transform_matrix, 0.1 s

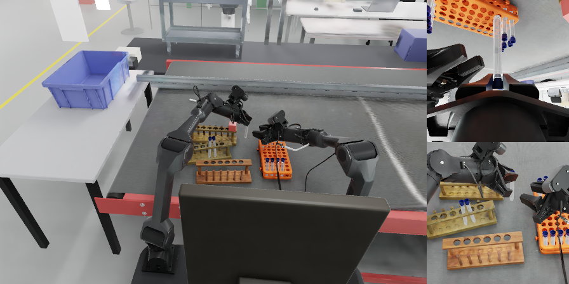R 430 -79 200, 61 72 -31, -76 65 1, 31. L 460 -29 246, 38 -73 -57, 89 45 1, 14. Camera -548 135 927, 78 -2 -63, -2 -100 0
right matrix: -0.210 -0.761 0.614 0.430 -0.233 0.649 0.724 -0.079 -0.949 0.008 -0.314 0.200; gripper: 0.031
left matrix: -0.253 0.891 0.377 0.460 0.510 0.454 -0.730 -0.029 -0.822 0.008 -0.570 0.246; gripper: 0.014

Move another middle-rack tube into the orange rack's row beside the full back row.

right matrix: -0.211 -0.760 0.615 0.433 -0.233 0.650 0.724 -0.073 -0.949 0.009 -0.314 0.202; gripper: 0.032
left matrix: -0.255 0.889 0.380 0.460 0.507 0.457 -0.731 -0.029 -0.823 0.007 -0.568 0.246; gripper: 0.008
